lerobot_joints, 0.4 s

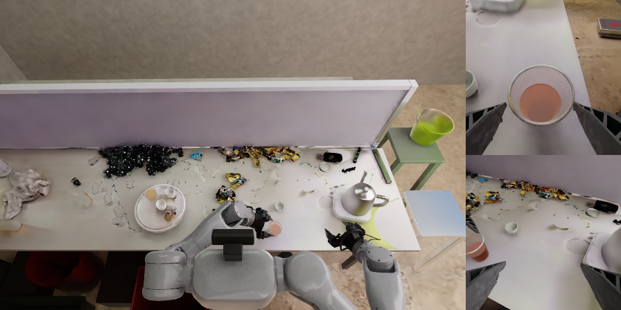R joints 6 50 -32 -119 50 7 34, 249 -417 205, 76 27 -59, 35 -94 2, 82. L joints 72 -78 -39 -92 13 36 -52, 295 -165 62, 0 -71 -71, -100 0 0, 73. Camera -171 -14 1333, 57 2 -82, 1 -100 -2
{"right_j1.pos": 6.0, "right_j2.pos": 50.3, "right_j3.pos": -31.7, "right_j4.pos": -118.7, "right_j5.pos": 50.0, "right_j6.pos": 7.5, "right_j7.pos": 34.3, "right_grip.pos": 99, "left_j1.pos": 72.2, "left_j2.pos": -78.0, "left_j3.pos": -38.9, "left_j4.pos": -92.0, "left_j5.pos": 13.1, "left_j6.pos": 35.8, "left_j7.pos": -52.4, "left_grip.pos": 89}

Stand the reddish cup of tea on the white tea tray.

{"right_j1.pos": 6.0, "right_j2.pos": 50.3, "right_j3.pos": -31.7, "right_j4.pos": -118.7, "right_j5.pos": 50.0, "right_j6.pos": 7.5, "right_j7.pos": 34.3, "right_grip.pos": 99, "left_j1.pos": 72.2, "left_j2.pos": -81.6, "left_j3.pos": -37.5, "left_j4.pos": -86.2, "left_j5.pos": 13.8, "left_j6.pos": 33.4, "left_j7.pos": -50.1, "left_grip.pos": 83}
